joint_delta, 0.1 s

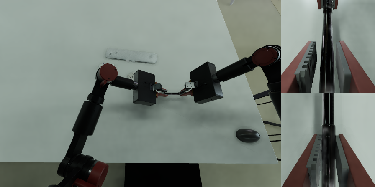R joints 149 -99 -106 -46 34 95 -67, 470 -44 49, 0 43 -90, 100 0 0, 12. L joints -115 -101 104 -70 -54 80 76, 471 45 45, 0 -86 -51, -100 0 0, 17. Camera 265 159 561, 37 0 -93, 0 -100 0

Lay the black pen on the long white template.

R499500499500499500501488 L500500500500500500500483
